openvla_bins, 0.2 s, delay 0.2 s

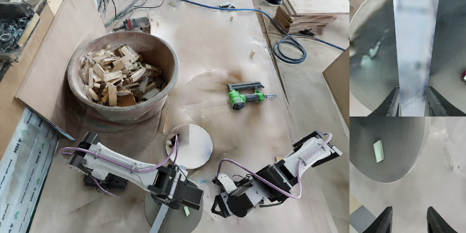R 151 318 664, -47 60 64, 81 2 58, 35. L -21 297 704, -1 52 86, 90 37 -21, 26. Camera 937, 2 -49 -87

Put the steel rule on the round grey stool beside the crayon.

128 128 128 128 128 128 100 127 130 132 129 125 129 0
